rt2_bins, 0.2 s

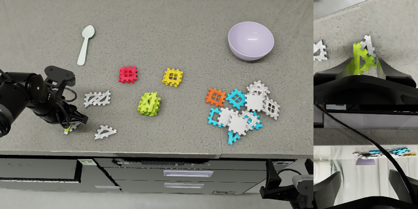R 169 -296 66, 92 10 -38, -9 100 3, 85. L 297 266 44, 15 -11 -98, 30 95 -6, 35. Camera 4 -5 715, 45 4 -89, 2 -100 -3

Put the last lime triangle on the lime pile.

0 128 128 128 128 128 128 0 128 127 128 128 128 128 255
